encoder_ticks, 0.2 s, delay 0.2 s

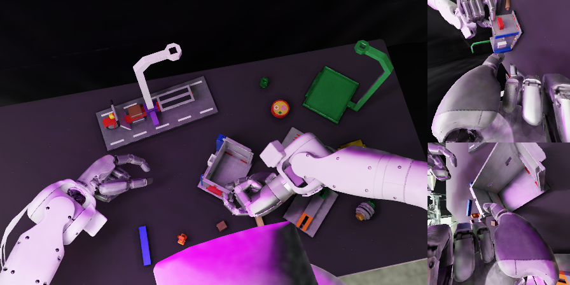R joints 73 -49 -14 95 123 -52 -22, 345 -32 88, 47 77 -44, 82 -57 -11, 1, tips -42 -90 193, -41 -95 192, -28 -77 98, -6 -78 91, 12 -85 82. L joints 31 -58 44 97 -54 15 -19, 417 137 109, -18 -88 -44, 76 16 -62, 29, tips -47 78 196, -47 116 196, -26 79 99, -6 81 93, 13 87 83. Camera 172 34 1059, 29 -6 -96, -21 -98 0
2875,1494,1894,3126,3452,1460,1801,1,-42,-90,193,-41,-95,192,-28,-77,98,-6,-78,91,12,-85,82,2401,1388,2551,3150,1437,2224,1833,29,-47,78,196,-47,116,196,-26,79,99,-6,81,93,13,87,83

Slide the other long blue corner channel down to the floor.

2875,1494,1894,3126,3452,1460,1801,0,-42,-89,194,-42,-96,192,-28,-77,98,-6,-78,91,12,-85,82,2257,1291,2617,3135,1910,2247,1788,29,-47,78,196,-47,116,196,-26,79,99,-6,81,93,13,87,83
